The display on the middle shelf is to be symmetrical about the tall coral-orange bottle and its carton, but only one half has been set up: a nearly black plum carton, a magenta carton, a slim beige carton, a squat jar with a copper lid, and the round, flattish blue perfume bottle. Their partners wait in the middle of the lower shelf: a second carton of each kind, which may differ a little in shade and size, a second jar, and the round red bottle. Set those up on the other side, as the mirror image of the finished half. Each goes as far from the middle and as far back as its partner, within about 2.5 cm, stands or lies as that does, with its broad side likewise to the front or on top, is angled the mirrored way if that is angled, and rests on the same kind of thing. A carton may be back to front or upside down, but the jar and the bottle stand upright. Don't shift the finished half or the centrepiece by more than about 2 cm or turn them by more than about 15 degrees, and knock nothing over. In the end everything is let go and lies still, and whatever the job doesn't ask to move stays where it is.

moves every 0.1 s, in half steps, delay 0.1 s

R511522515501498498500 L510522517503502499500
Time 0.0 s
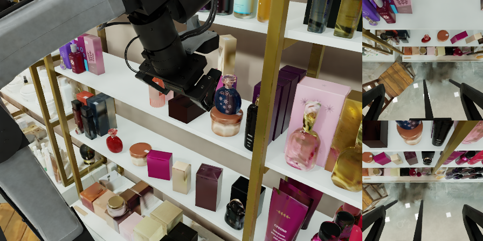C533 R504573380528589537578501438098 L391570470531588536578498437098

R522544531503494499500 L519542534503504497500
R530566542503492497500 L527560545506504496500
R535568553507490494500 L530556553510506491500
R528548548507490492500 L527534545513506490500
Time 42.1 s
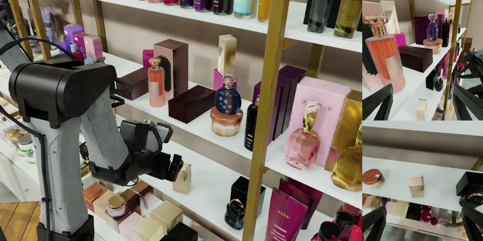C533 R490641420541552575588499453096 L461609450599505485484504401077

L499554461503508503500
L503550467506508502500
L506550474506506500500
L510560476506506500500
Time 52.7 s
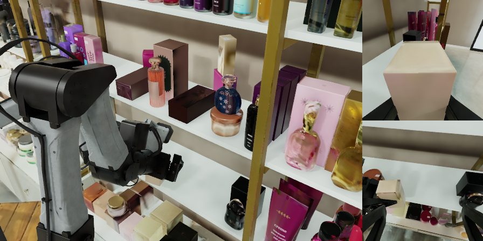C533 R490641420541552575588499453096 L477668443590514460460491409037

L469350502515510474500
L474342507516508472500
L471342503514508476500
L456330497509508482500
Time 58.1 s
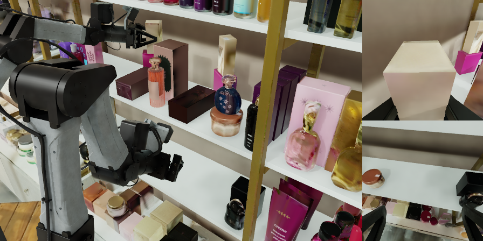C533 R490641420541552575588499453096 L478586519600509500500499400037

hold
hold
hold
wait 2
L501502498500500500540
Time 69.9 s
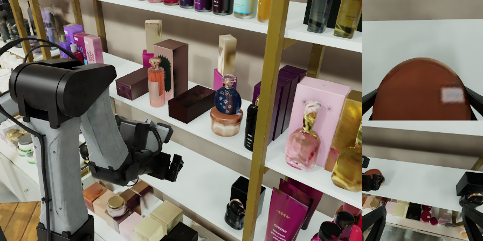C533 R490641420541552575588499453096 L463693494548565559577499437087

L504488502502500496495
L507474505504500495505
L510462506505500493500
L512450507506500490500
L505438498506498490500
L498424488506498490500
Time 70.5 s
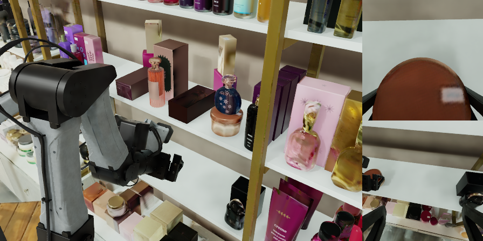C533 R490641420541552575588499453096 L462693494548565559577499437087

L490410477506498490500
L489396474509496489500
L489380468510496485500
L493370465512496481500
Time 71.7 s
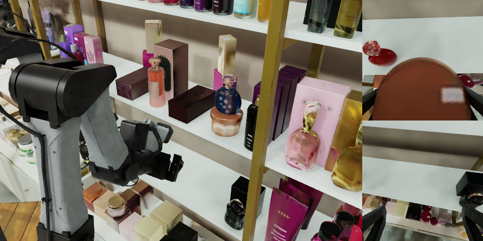C533 R490641420541552575588499453096 L439661471547568557577500436087

L472376504506494490500
L469380507506494491500
L467380512505496493500
L464380515505496493500
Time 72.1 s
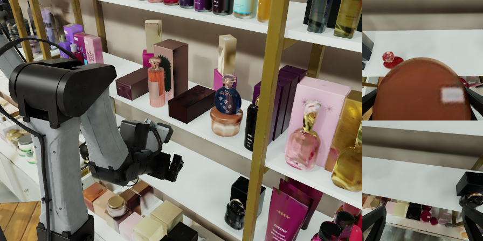C533 R490641420541552575588499453096 L436646471548566558578499437087

L465380518506498496500
L469378518506500496500
L478370528507502494500
L483358536508502490500
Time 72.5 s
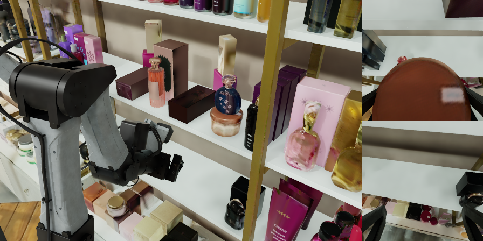C533 R490641420541552575588499453096 L429630474546566559579499439087

L488348551510502491500
L491344559510504491500
L502362574512506492500
L513378585512506492500
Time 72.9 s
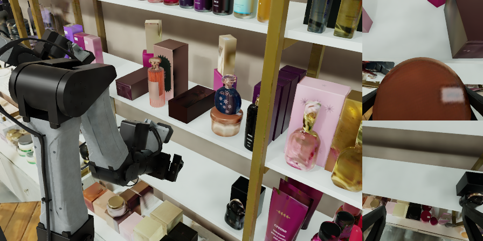C533 R490641420541552575588499453096 L427611484547565560580499440087

L526418584509508493500
L540454583507508494500
L542474571507508494500
L545478570509508493500
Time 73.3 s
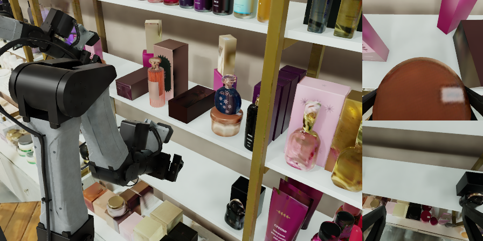C533 R490641420541552575588499453096 L430608498546566559579500439087

L547470575513506488500
L542458567517504485500
L539462559518502483500
L537462552519502484500
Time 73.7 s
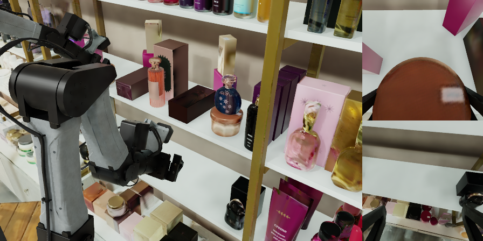C533 R490641420541552575588499453096 L434614506545569557578500438087

L533454546519502484500
L527456535517502485500
L516464524514502486500
L512472518511502489500
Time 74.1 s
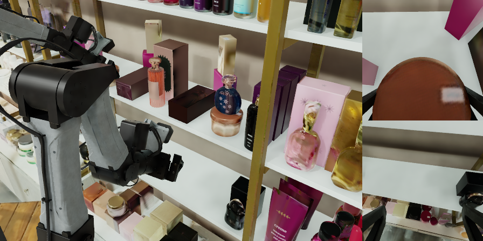C533 R490641420541552575588499453096 L437615509546567557578500437087

L509476515511502489500
L506480511509502493500
L505486509507500494500
L502492505506500496500
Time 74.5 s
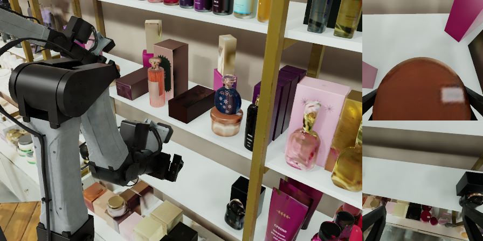C533 R490641420541552575588499453096 L437615510547567558578500437087

L501498503
L501502503503500497500
hold
hold
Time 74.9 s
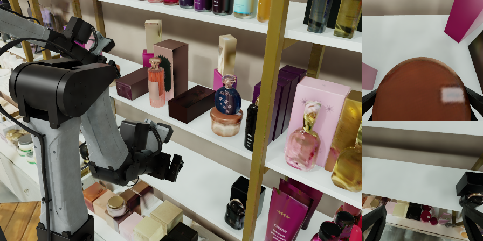C533 R490641420541552575588499453096 L438615510548566558578500437087

hold
hold
L499500502501500498514
L498500499501500498511
L498500499501500498508
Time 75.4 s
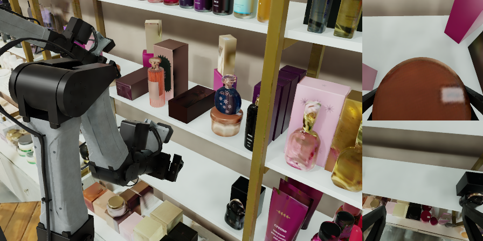C533 R490641420541552575588499453096 L438616510548565559578500437093

hold
L500494500
L500492500
L487488484
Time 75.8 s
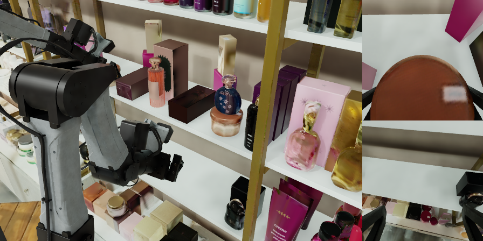C533 R490641420541552575588499453096 L438616510548565559578500437097

L474482468
L459476451
L457458446
L453460440506498496500
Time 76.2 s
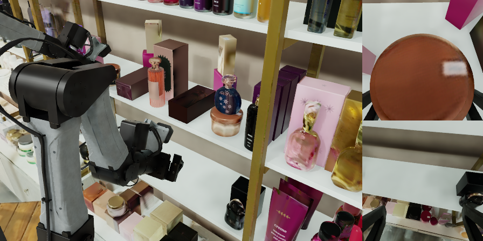C533 R490641420541552575588499453096 L432617504547567558578499437097

L451474435504496495500
L463488448503496497500
L468504450503492497500
L469514453506488496500
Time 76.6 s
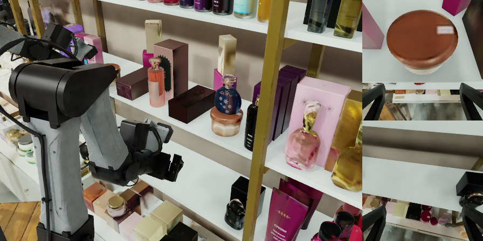C533 R490641420541552575588499453097 L425617495547566558578499437097

L477512461506488496500
L486520471507486494500
L494528483510484491500
L495524485510484491500
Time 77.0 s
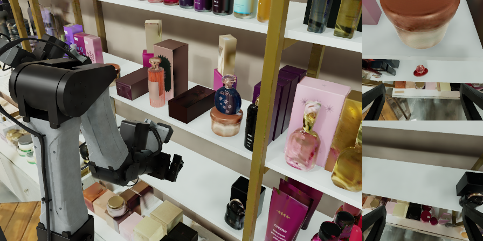C533 R490641420541552575588499453097 L421625487544567560580500441097

L501536492509484493500
L509540504510482491500
L513560505509480493500
L511572505507480492500
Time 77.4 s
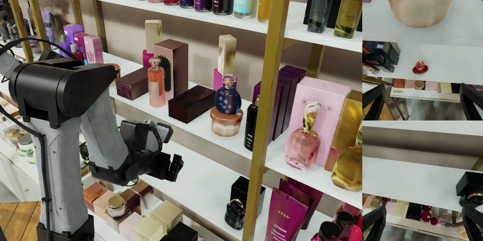C533 R490641420541552575588499453097 L421635485541566563584500445097

L513566510510478491500
L516558515513478490500
L517556516513478488500
L517556516515478489500
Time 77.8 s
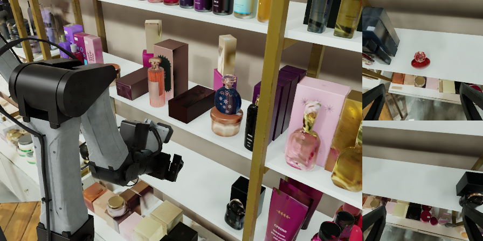C533 R490641420541552575588499453097 L422650484536566566587501451097

L517556518515478489500
L516556519515480489500
L520550525516480487500
L525546529517480485500
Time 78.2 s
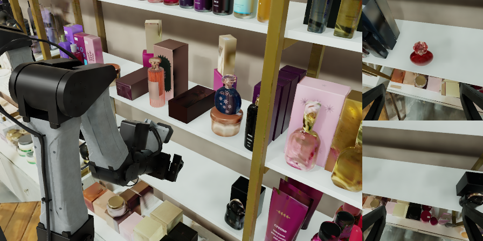C533 R490641420541552575588499453097 L422664484531564570590502457097

L528546533519480486500
L525552529519480486500
L518552529518480488500
L513546527515482489500
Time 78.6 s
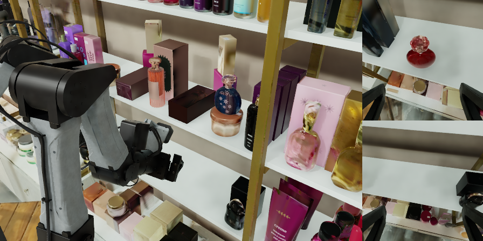C533 R490641420541552575588499453097 L426676488529559575593501464097

L510534523515484491500
L510516519512488492500
L506514513509488495500
L504516510508490497500
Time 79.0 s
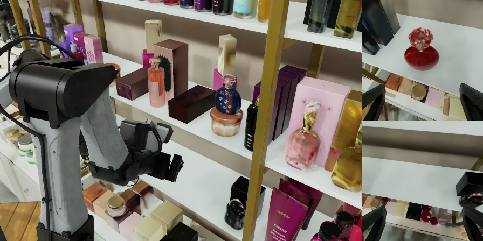C533 R490641420541552575588499453097 L427681491527555579595500468097

L501520507505490498500
L498524504504492500500
L498520504504492500500
L500518504504492500500
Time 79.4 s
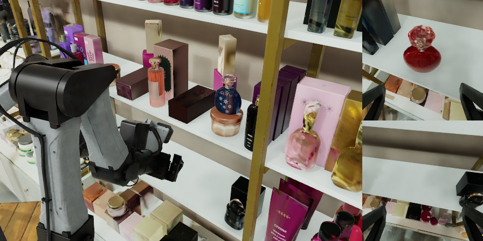C533 R490641420541552575588499453097 L427685492526553581595499470097

L500518504504492500500
L499518502504492500500
L498514499504492500500
L497510497502494501500
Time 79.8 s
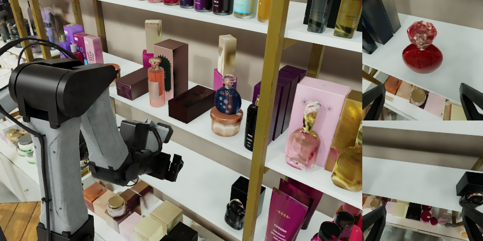C533 R490641420541552575588499453097 L428687493525552582596499471097

L497504497
hold
hold
hold
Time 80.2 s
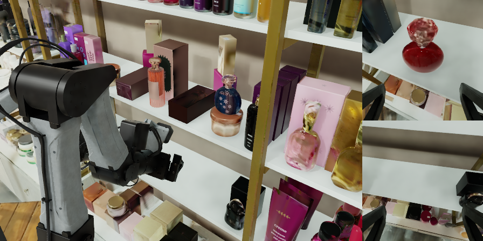C533 R490641420541552575588499453097 L428687493524552582596499472097

hold
L498504499
L496504498
L496504498
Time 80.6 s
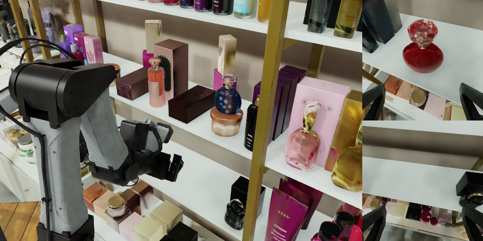C533 R490641420541552575588499453097 L428687493523551583596499474097

L498504499
L498504499
L499504497
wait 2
L504508517500504500500
L509514536500508500500
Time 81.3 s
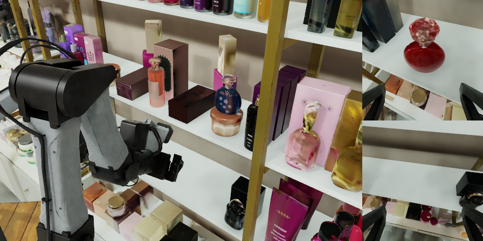C533 R490641420541552575588499453097 L427687493523551583597500474097

L514516546500510500500
L514514551499510502500
L512514544499510502500
L515516536498510504500
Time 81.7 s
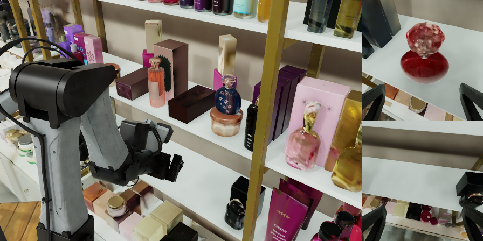C533 R490641420541552575588499453097 L430689501525550583596498472097

L514518529498510504500
L510516528498508504500
L507512520498506504500
L505510519498506504500
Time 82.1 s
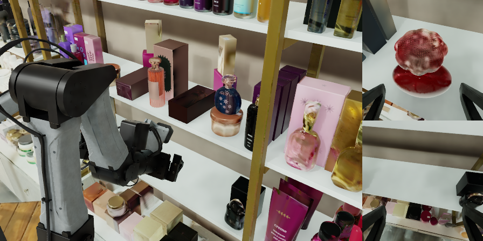C533 R490641420541552575588499453097 L432692505526550583596499471097

L506508517497506503500
L505508519
L504508521
L505510519
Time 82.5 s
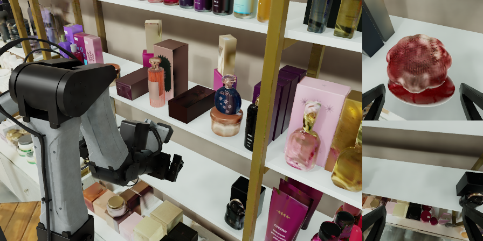C533 R490641420541552575588499453097 L433692508526550582595499470097

L505510519
L502510516
L502506512
L500504506
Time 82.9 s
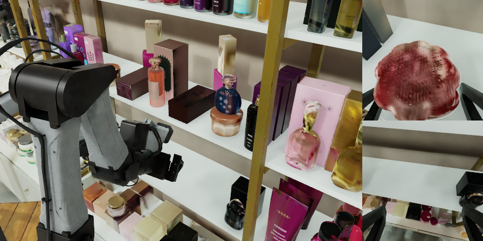C533 R490641420541552575588499453097 L433694510526551582595499470097

L500502504
L500500504
L500500504
L500500504
